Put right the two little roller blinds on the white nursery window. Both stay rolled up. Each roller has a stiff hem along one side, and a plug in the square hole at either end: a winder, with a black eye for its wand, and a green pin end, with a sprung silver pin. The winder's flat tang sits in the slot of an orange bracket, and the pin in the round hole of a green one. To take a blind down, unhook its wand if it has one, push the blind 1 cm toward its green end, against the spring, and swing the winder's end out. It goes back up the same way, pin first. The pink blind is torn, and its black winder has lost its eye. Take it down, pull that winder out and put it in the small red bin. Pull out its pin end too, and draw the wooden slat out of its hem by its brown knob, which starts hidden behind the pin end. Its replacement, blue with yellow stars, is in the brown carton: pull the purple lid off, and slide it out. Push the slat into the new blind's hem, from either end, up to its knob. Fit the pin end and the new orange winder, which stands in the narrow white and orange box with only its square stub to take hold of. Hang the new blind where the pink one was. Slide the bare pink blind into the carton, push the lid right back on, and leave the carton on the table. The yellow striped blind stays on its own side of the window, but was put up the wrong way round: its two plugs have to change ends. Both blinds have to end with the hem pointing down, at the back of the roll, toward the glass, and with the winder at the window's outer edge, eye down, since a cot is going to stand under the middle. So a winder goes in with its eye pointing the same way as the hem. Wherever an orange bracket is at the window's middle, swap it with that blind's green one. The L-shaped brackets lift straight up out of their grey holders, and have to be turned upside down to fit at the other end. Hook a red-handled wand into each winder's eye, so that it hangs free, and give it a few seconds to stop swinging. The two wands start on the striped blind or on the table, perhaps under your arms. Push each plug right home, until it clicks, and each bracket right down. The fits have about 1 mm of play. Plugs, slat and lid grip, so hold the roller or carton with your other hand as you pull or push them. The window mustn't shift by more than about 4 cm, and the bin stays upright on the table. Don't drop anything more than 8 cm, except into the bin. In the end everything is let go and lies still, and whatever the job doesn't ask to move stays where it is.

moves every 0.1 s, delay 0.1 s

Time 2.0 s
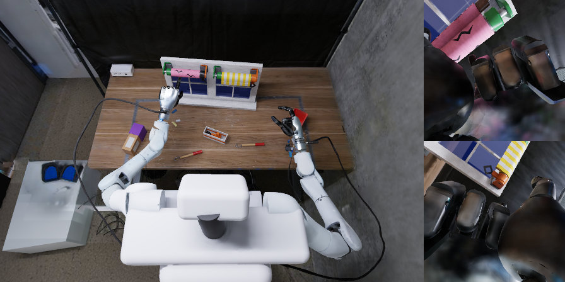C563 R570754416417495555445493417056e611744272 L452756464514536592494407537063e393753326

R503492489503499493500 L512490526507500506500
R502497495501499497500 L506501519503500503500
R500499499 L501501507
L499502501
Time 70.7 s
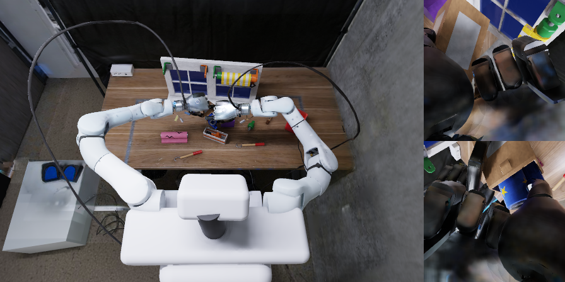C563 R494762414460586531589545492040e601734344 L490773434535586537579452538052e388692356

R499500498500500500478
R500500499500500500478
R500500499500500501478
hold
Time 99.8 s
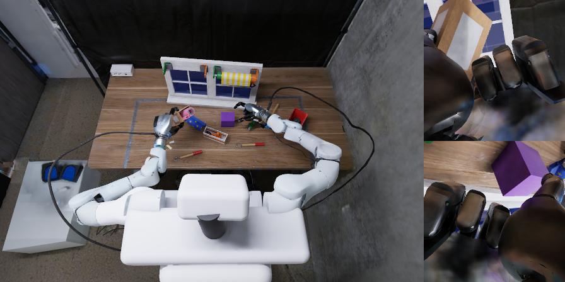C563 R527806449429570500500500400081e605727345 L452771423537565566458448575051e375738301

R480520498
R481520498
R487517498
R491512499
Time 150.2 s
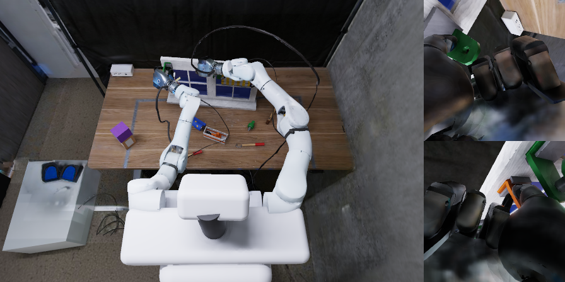C563 R484750484500567574598516485004e569703373 L430753491503543590400509499004e453750354

R501491502 L502492503
R500488502 L502489502
R500485502 L502486502
R500482502 L501483502
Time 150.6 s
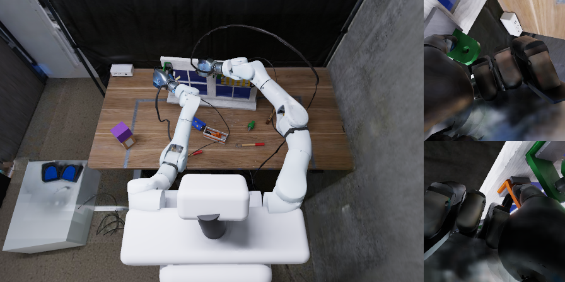C563 R484750484501568574598515485004e568703373 L430753491503545589401510499004e453749354

R500483502 L501483502e506496502
R500484502 L501484503e506497501
R500486502 L501485503503500500498
R500486502 L502490502
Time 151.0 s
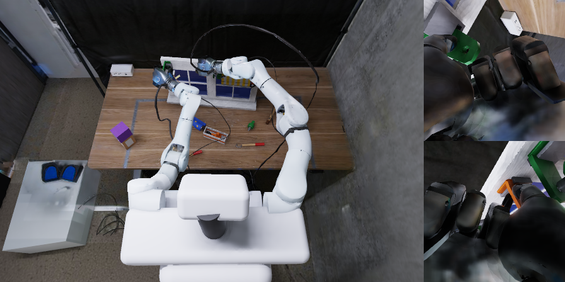C563 R484749483502568574598515485004e568702374 L430751491503545589400510499004e454749355

R500486502 L502490502
R500486502 L502490502
R500486502 L501490502
R500486502 L501490502
R500486502 L502490502
R500486502 L502490502
R500486502 L501490502
R500486502 L501490502
R500486502 L502491502
R500486502 L502492502
R500486502 L501492502
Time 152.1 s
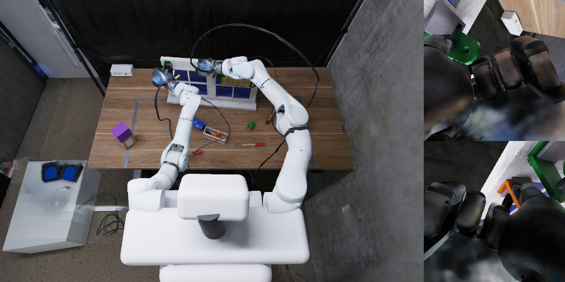C563 R484749483501568574598515485004e568702373 L430751491504545589401510499004e454748355

R500486502 L501492502
R500486502 L502492502
R500486502 L502492502
R500486502 L501492502
R500486502 L502492502
R500486502 L502492502
R500486502 L502492502
R500486502 L502492502
R500494502 L501489502
R500502501 L501487502
R500499501 L502485502
R500494502 L502482502
R500490502 L501483502
R500488503 L501485502503500501498
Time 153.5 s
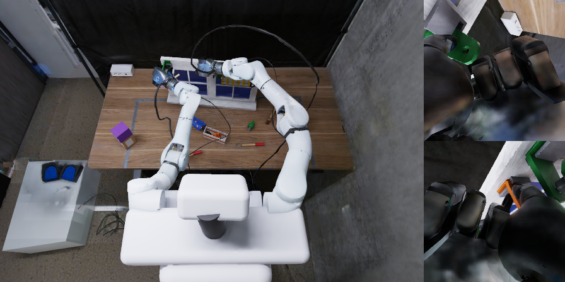C563 R484750484501567574598515485004e569703373 L430749491504546589401511499004e454748355

R500486503 L502491502
R500483503 L502491502
R500480503 L502491502
R500478503 L502491502
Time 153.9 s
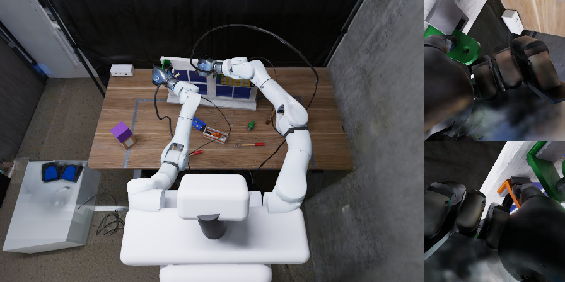C563 R484749484501568573598515485004e568702374 L430748491504545589401511499004e454748355

R500481503 L502492502
R500484503 L502492502
R500486503 L502492502
R500487503 L502492502
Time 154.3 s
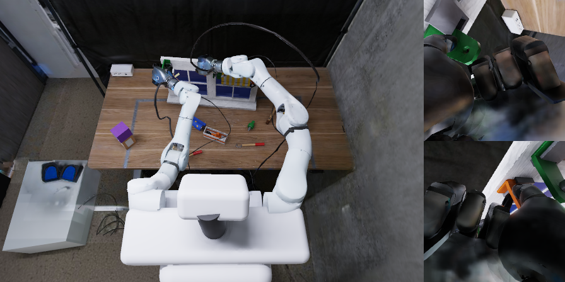C563 R484747483501568573598514485004e568701374 L430748491504545589401510499004e454748355

R500487503 L502492502
R500487503 L502491502
R500487503 L502492502
R500487503 L502492502
R500487503 L502491502
R500487503 L502492502
R500487503 L502492502
R500487503 L502491502
R500490503 L502492502
R500494502 L502492502
R500495502 L502492502
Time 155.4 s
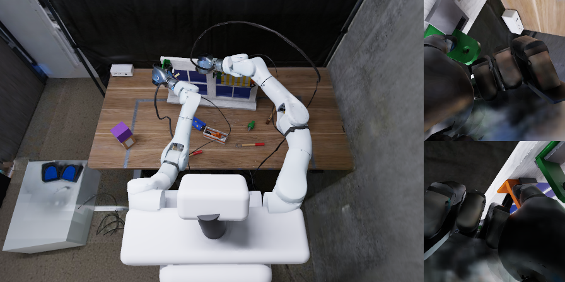C563 R484745484501568574598515485004e568700374 L430748491504545589401510499004e454748355

R500495502 L502492502
R500496501 L502492502
R500497501 L502492502
L502494501
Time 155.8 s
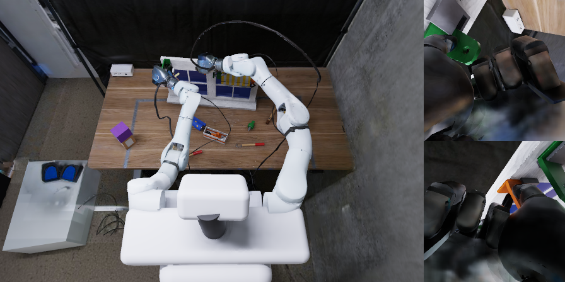C563 R484744484501567574598516485004e568700374 L430748491504544590401510499004e454748355

L502496501
L502496501
L502497501
L501498500
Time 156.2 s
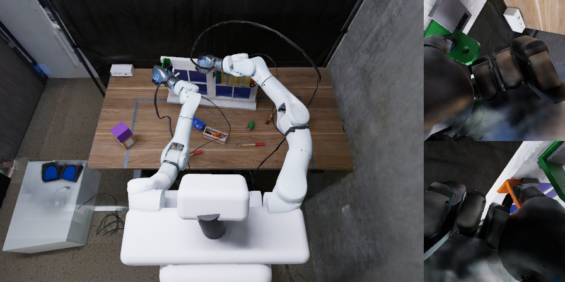C563 R484744484501567574598516485004e568700374 L430747491503544590401510499004e454747355

hold
hold
hold
hold
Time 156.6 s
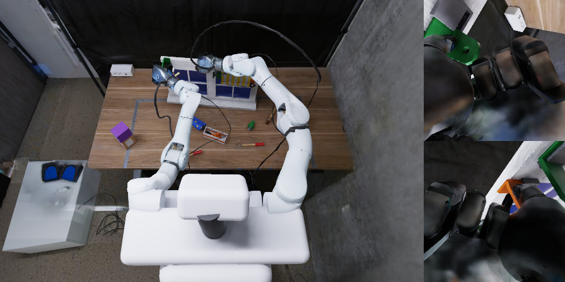C563 R484744484501567574598516485004e568700374 L430746491503543590400510499004e454747356

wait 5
R500497500 L501497500
R500493500 L501493500
R500490500 L501489500
R500490500 L500488500
R500490500 L499492500
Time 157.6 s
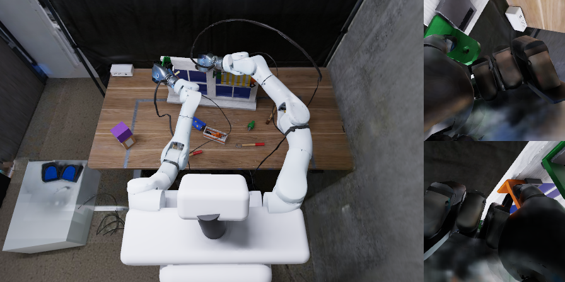C563 R484742484501567574598516485004e568699374 L431744491504544590401510499004e454747356

R500490500 L498495500
R499493500 L497496500
R499497500 L497497500
L497497500
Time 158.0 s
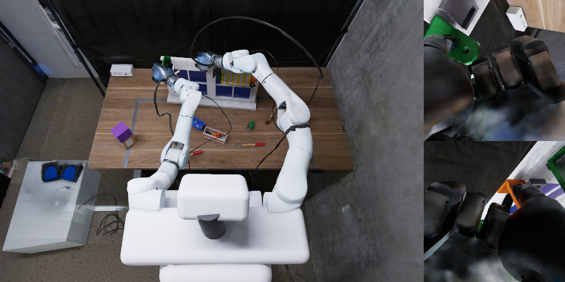C563 R484739484501567574598516485004e568697374 L431743491504544590401510500004e454746356

L497497500
L498497500
L498498500
L498499500
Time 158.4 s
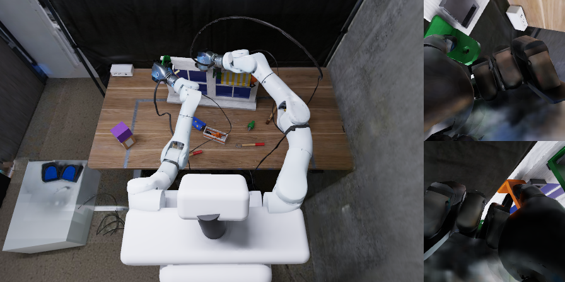C563 R484739484501567574598516485004e569697374 L431742491504544590401510500004e454746356

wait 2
R499494488 L498494489
R498489477 L497487478
R495506460492500505499 L494476478504502506498
R493527448485501510499 L491467484509504511498
